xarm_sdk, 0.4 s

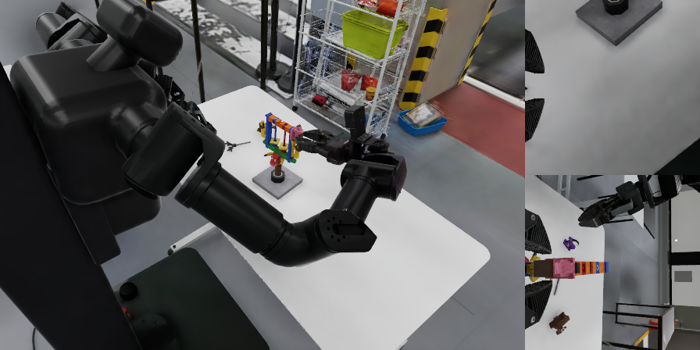R 469 -65 245, -12 96 -26, 99 12 -2, 28. L 313 206 120, 43 -20 -88, -68 57 -46, 27. Camera -163 -689 924, 45 57 -69, 79 -61 1
right.set_servo_cartesian([468.8, -65.3, 244.6, -175.9, -74.9, 92.8])
right.set_gripper_position(257)
left.set_servo_cartesian([313.2, 205.5, 119.9, -152.3, 6.4, -126.5])
left.set_gripper_position(245)

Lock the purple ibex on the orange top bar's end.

right.set_servo_cartesian([473.3, -116.8, 286.8, -178.5, -63.6, 95.1])
right.set_gripper_position(362)
left.set_servo_cartesian([337.5, 277.5, 87.6, -176.1, 14.0, -120.5])
left.set_gripper_position(235)
